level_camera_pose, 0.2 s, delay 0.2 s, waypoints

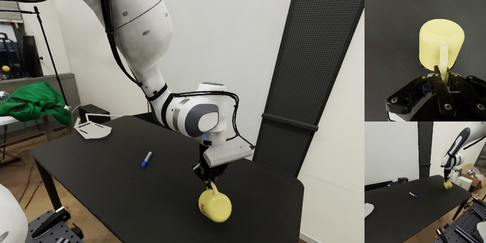R 112 456 470, 8 99 -7, -92 4 -38, 14. Camera 603, 1 43 91, 100 -3 0
R528614367508599493408504462014

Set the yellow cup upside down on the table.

R529620369523589460410504457000
